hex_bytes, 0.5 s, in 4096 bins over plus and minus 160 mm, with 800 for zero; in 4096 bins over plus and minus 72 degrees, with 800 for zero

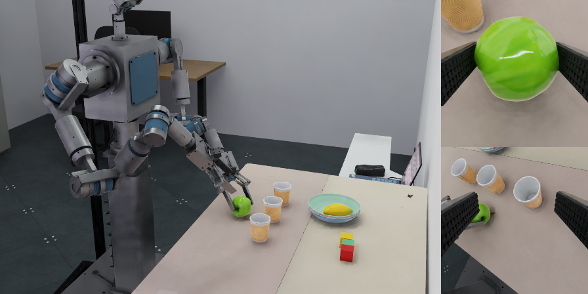R 33 669 1517, 57 73 38, 14 37 -92, 76. L 80 864 1737, 38 70 -60, -85 1 -53, 72. Camera 906, 0 34 94, 100 0 0

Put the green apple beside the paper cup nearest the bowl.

8008008008008008002B28277FE7EF80380B807000
